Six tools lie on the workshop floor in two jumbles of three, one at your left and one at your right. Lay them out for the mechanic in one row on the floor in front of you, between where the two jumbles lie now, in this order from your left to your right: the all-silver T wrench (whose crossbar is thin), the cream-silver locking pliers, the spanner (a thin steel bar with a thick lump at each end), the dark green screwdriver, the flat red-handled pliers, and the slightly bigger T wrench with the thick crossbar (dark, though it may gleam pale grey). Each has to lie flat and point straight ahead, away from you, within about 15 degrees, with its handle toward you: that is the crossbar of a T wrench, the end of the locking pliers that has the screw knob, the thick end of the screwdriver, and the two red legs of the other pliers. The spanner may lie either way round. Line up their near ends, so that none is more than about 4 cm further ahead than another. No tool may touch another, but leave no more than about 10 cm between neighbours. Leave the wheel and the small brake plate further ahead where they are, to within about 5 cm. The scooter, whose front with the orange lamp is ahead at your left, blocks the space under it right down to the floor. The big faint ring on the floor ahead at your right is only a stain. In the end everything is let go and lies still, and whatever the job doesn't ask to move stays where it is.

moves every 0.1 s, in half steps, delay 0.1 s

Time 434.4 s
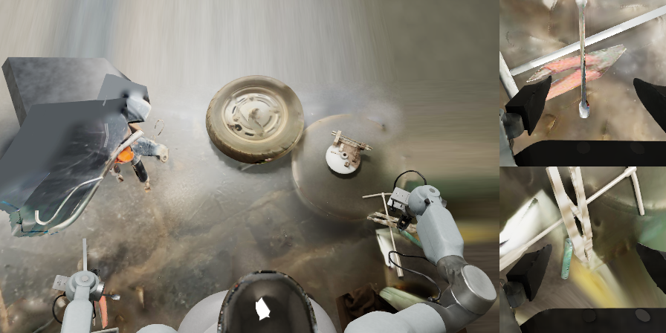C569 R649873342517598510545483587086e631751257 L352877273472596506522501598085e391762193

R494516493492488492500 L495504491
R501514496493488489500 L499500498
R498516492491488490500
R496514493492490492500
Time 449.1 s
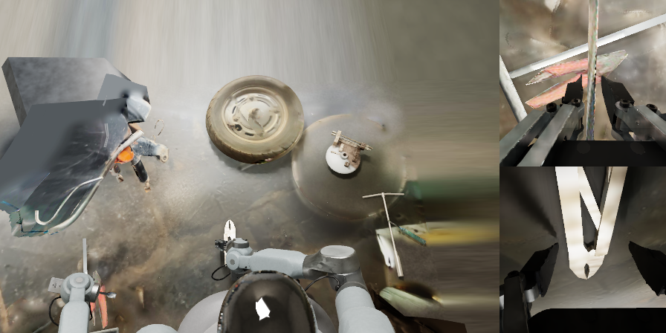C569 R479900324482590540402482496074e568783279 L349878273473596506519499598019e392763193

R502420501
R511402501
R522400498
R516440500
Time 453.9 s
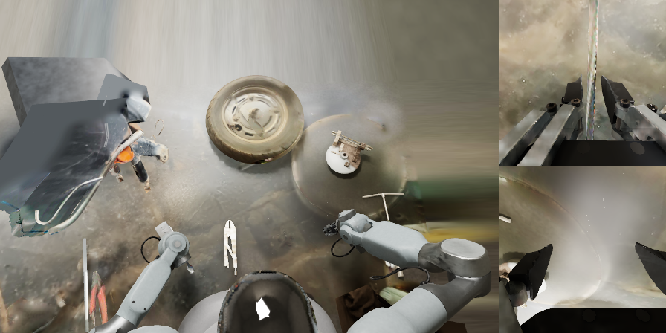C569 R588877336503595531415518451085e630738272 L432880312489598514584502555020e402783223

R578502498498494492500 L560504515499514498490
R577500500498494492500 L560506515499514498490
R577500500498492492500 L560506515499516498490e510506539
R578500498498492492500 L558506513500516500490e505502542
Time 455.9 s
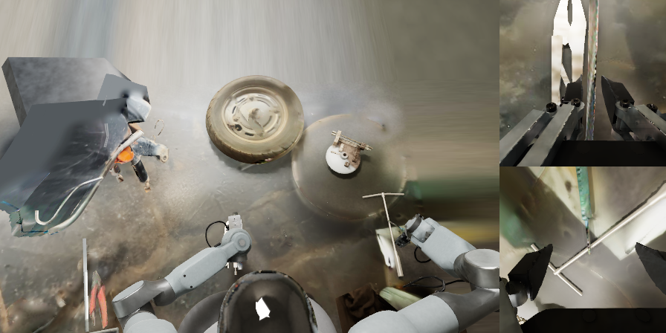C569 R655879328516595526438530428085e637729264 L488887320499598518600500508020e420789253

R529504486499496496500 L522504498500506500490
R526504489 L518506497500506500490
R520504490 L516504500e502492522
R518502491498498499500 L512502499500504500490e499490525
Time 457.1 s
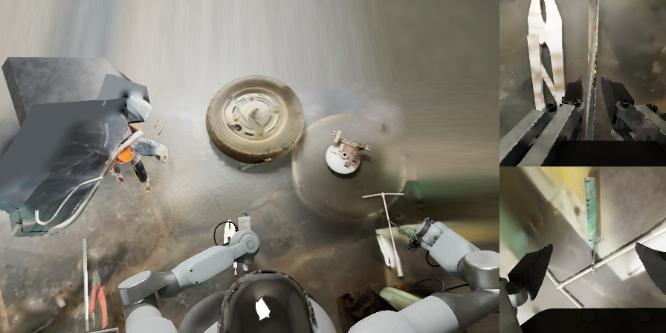C569 R663880325518595525441531425085e637729264 L495889319500598518600500502020e422787260

hold
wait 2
R503520505493498498460 L502516501
R505540511489496497460 L502532499
R505546517486496495460 L496538499
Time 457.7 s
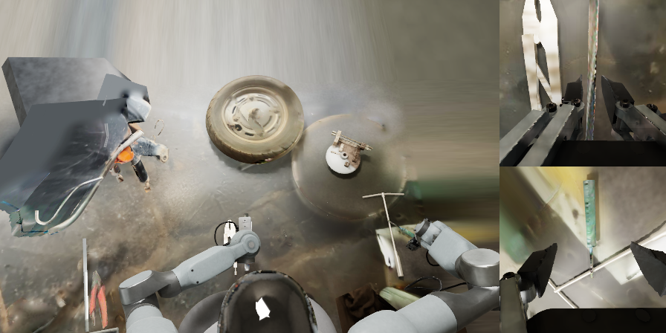C569 R663884326518596522443528423057e634733267 L496891319501598519600499501020e423787260

R510546516486498493478 L493538498
R514546515488498493490 L495534497
R513542511488498495500 L493530498
R514526507493498496500 L496520499e503496512
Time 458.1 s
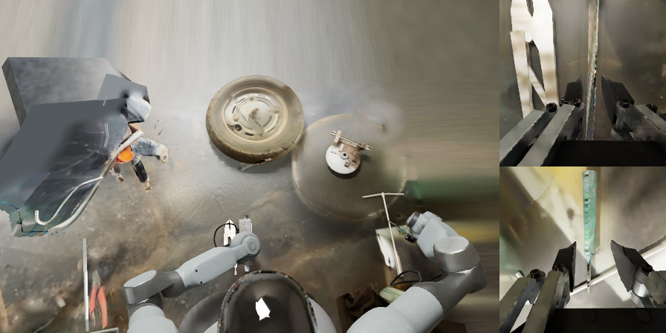C569 R664893328521597514445523420036e626742275 L496897319501598518600499501020e425788261

R513520509 L496514499e501494512
R509522504498500499500 L496510501
R505524503 L496510501
R504516507 L498506501
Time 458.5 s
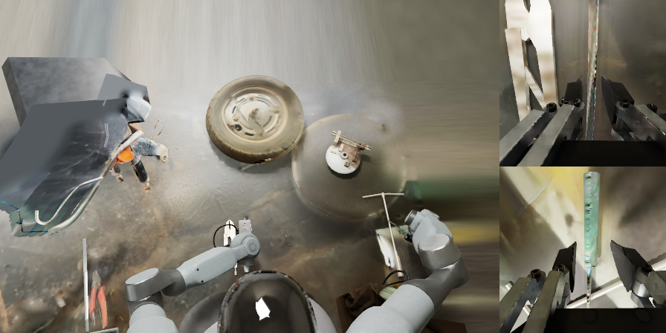C569 R666897328522597511447521418036e621749277 L496900319501598518600499501020e426788262

R505514505 L498506501
R503514503 L498506501
R501514504 L498508501
R501508504 L498506501
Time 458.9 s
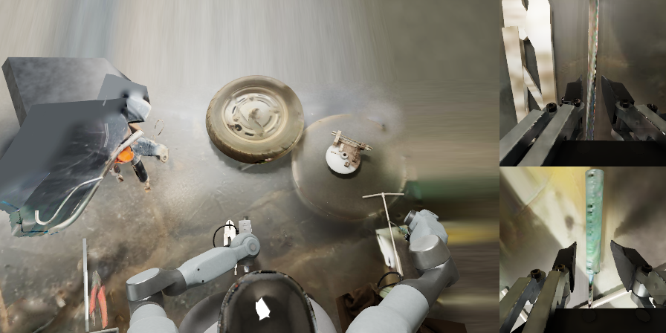C569 R667900329522597511447521418036e617754278 L496901319501598518600499501020e426788262

R501508504 L498506501
R501508504 L498506501
R499506502 L498506501e498496509
R497502503 L498502501e498496509
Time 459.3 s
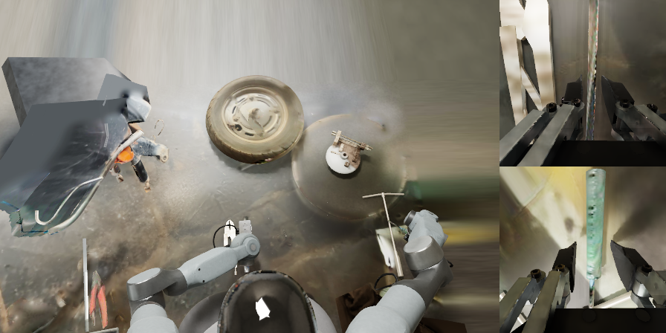C569 R668902329523597511447522418036e615757278 L496902319501598518600499502020e427788262

R497502503
R495502503
R494502502
R494502502
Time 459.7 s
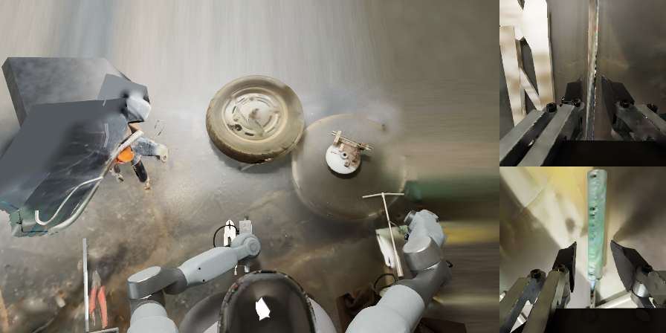C569 R668902329523597511447522418036e615758278 L496902319501598518600499501020e427787263

R497500503
hold
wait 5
R498500501498500501464 L500502500500500500515
R498500501498500501464 L500500500500500500515
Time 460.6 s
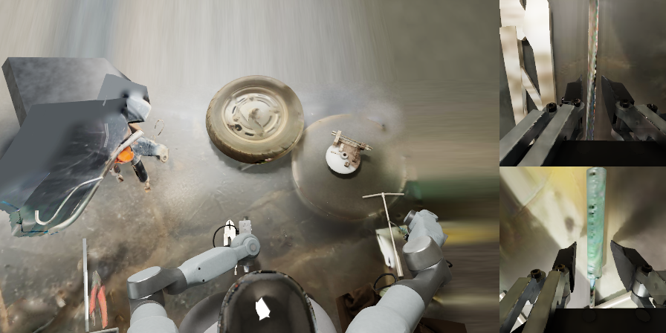C569 R667902329522597511446521418031e615758278 L495902319500598518600499501020e427787263

R501500502500500500475 L500500500500500500513
R502500499500500500485 L500500500500500500505
R501502498500500500485
R499502498500500500485
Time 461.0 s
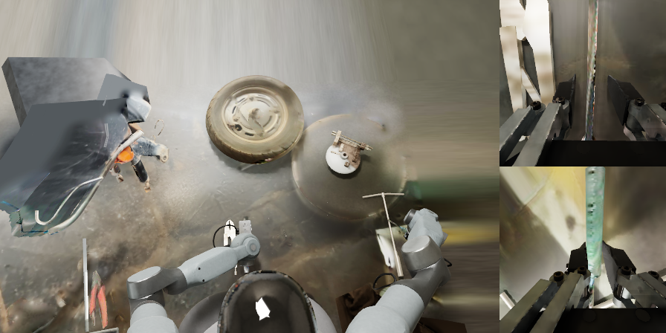C569 R667902330522597510446521418017e614758278 L495902319500598518600499501033e427787263

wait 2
R499488498 L500490500
R499476498 L499478498
R502442501 L502444501
R500418500 L504416501
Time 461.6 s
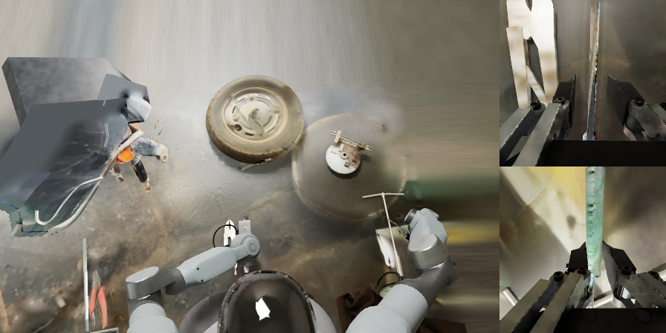C569 R667898329522597510446521418017e618752278 L494899319499598518600500502033e424787263

R482406501 L497400505
R462406498 L484398502
R465446499 L488438503
R482484501 L505478505
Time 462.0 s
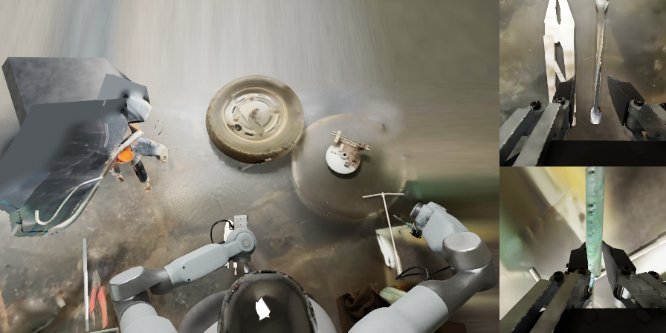C569 R665881330523597510446521419017e630733275 L491881319499598518600500502033e416783263

R498500494 L507500496
R506498498 L503502497
R506498498 L503502497
R506498498
R504498499
R504498499
R504498499
R504498499
R504500499
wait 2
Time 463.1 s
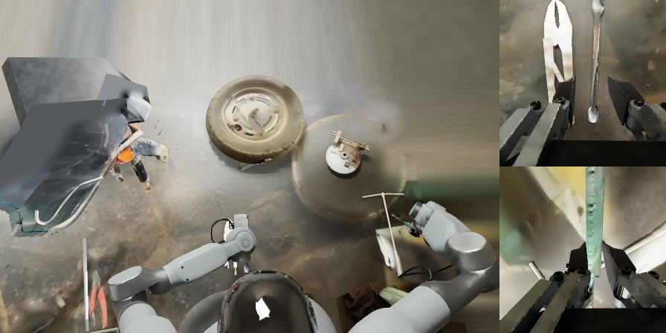C569 R664880330522597510446521418017e631731274 L492880319500598518600499501033e415783263

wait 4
R482500495500502500490 L480498503501510502540
R465498493501506502490 L461496509501518502540
R443498495499508504490 L437490519501524504540
R438494500499510504490 L433486520501530504522e439444527
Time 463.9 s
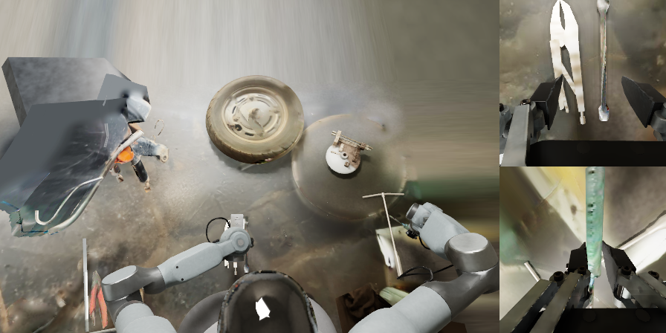C569 R660880328522597509444520420017e631730274 L487880319501598518600500492068e411780263

R432496500502510506490 L430488519503530505511e438436531
R434496499502510506490 L428488517503532505500
R434496495499510504490 L430490509501532504500
R434494499501510504490 L427490507502530506500
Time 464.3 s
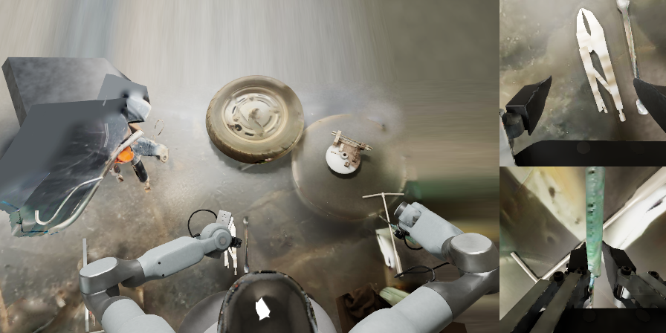C569 R648880326521598507437518424017e632729273 L473878322503598518595503469085e399768267

R433496497502508506490 L430490502502530506500e451430519
R434496495500508506490 L431492498501530504500e454424523
R436498494499510504490 L425490499503532505500
R434498495501510504490 L428492493502532506500
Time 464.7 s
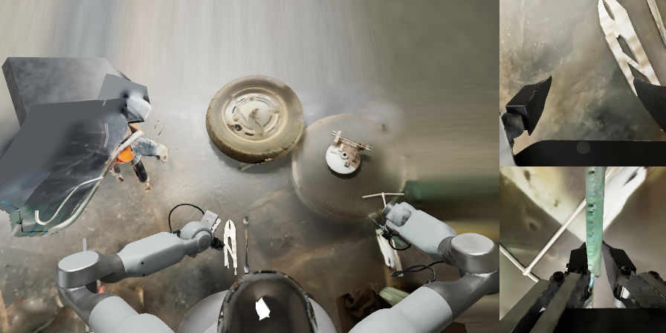C569 R634879325518598505430517430017e632729274 L457876322504598518584507446085e388754269

R430500492499508504490 L432494487501530504500
R430502492499508504490e489500520 L433494489501530504500e468434504
R431502496499510504490e486498525 L429494484501530504500e473432507
R434498495499508502490 L430492486503530505500
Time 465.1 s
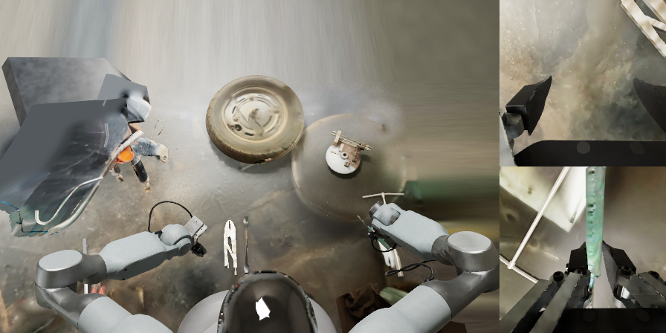C569 R623879323516599503425515435017e631730275 L445876319506598517571508430085e382744268

R437498496499508502490 L430494480503530505500
R432500494499508504490 L436496478501530504500
R432502494499508504490e482500526 L434496478501530504500e480454489
R431502492499510504490e478496533 L432496479503530505500e482456486
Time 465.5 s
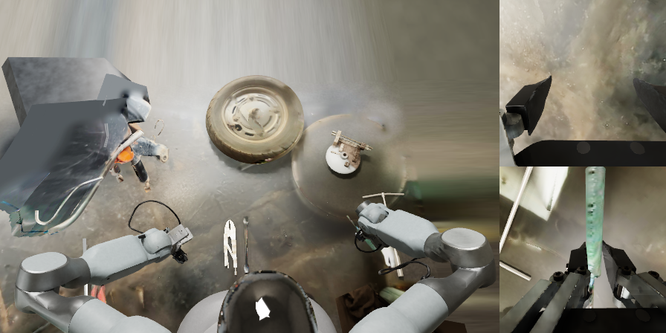C569 R611879321515599501420513441017e628731278 L432875315507598517553511416085e376734265

R437500496501508502490 L429496476503530505500
R437500496499508502490 L434496472501530504500
R434502493499508504490 L433496475501530504500
R432502494499508504490e472498534 L433496475503530505500
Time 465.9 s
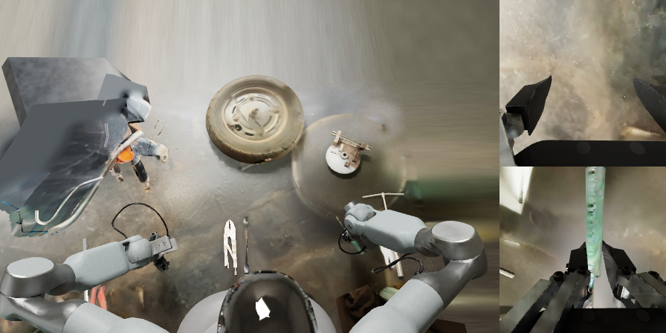C569 R599880320514599499416511447017e625732283 L418874309508598517531514406085e373726261

R433502491499510502490e468494542 L433498473503530505500
R437498498501506502490 L436498470503530503500
R437500496499508502490 L434498472503528503500
R434502493499510502490e469504529 L433498468503528505500
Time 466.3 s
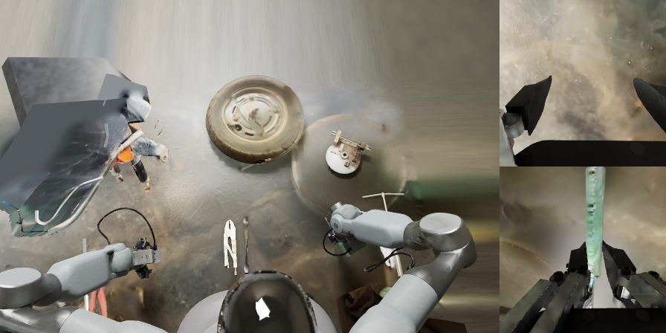C569 R585880318512599497411509454017e619733289 L404874302510598517505517402085e369721254

R432502494499508504490e466500534 L435498468503530505500
R441500495499508502490 L437498465503530503500
R441502495499508502490 L437498465503528503500e490490457
R432502495499508502490 L437500465503528505500
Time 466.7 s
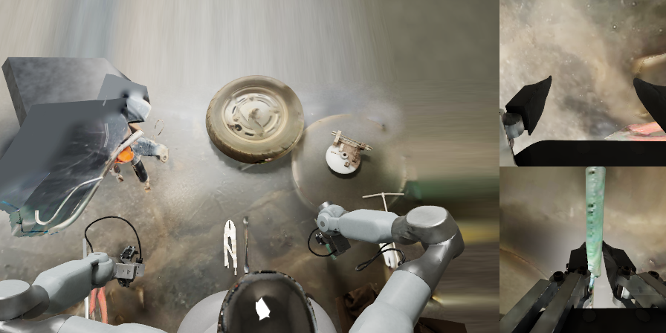C569 R574881316510599495409507460017e613734294 L393874295511598517485519403085e367718248

R434504493499510502490e464508526 L439500465503530505500
R434504495499510502490e462506527 L440500462505530505500
R443502497500508500490 L438500461505528505500
R439502498501510502490 L439500458503528503500
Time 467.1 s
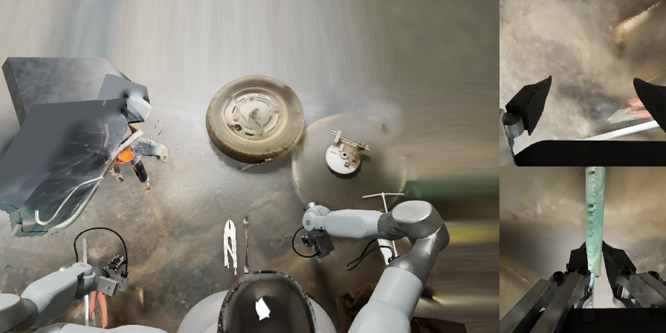C569 R561882314508599493406506467017e607737298 L381874287512598518463521410085e366717241

R433504491499510502490 L441500458503530503500
R436504493499510502490 L440500454503530505500
R436504494499510502490 L443502451503528505500
R439506496499510502490 L443502451503528505500
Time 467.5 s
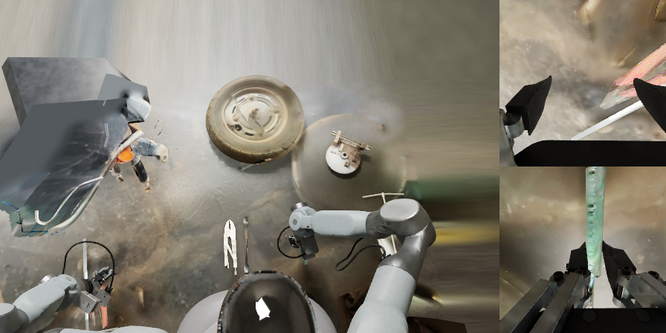C569 R549883312507599492403504474017e601741300 L370874278513598518443522421085e365715237

R436506494499510502490 L445502451503530503500
R436506494499510502490 L447502448503530503500
R434506493497510503490 L446502446503530505500
R436506494497510503490 L446502444503530505500
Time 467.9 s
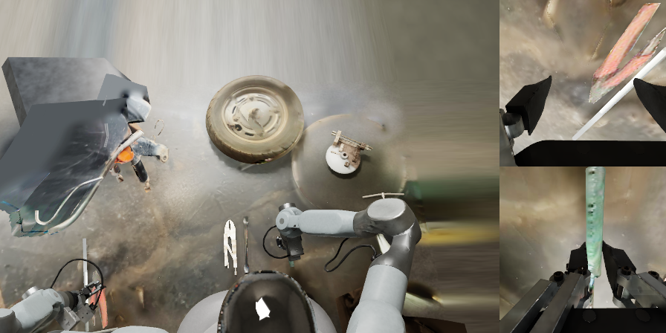C569 R536884311505599489402503482017e594745302 L360875268515597517426523437085e365715235

R439506496499510502490 L447502444503528505500
R438508494498510501490 L451504443505530505500
R436508493498510501490 L455504442505530503500
R441508495499510502490 L458504443501528504500e500516500
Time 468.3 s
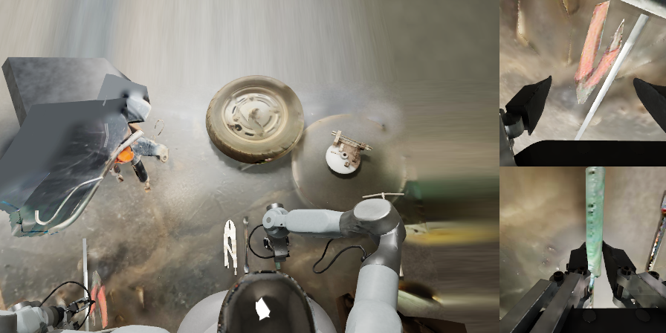C569 R523886309503599487401502490017e586750303 L350875255517597518412523459085e365717236

R464504497499506502490 L469502463501518504500e500510494
R470504498500504500490 L477500477503512503500
R470504498500506500490 L479502475502514501500
R465504495 L480502472502514501500
